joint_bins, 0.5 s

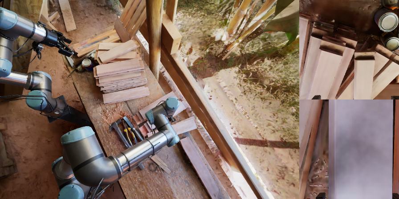R joints 91 -53 83 -120 -90 -2, 693 -168 36, -1 0 -100, -5 100 0, 81. L joints 73 -126 113 -103 -82 -16, 375 367 402, 46 1 -89, 0 100 0, 88. Camera 481 -303 1100, 15 27 -95, 87 -50 0

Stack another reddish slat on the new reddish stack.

128 127 128 129 128 128 174 128 128 128 128 128 128 255
